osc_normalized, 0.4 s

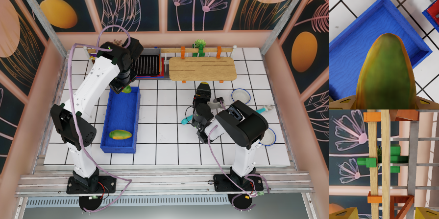R 391 -177 144, 98 -20 4, 4 -1 -100, 44. L 350 169 230, 28 19 -94, 72 -69 7, 34. Camera -164 1 945, 48 0 -88, -1 -100 0

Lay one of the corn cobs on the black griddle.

[0.000, 0.000, 0.000, 0.000, 0.000, 0.000, 0.06, 0.175, -0.068, 0.062, 0.079, -0.094, -0.395, 0.41]
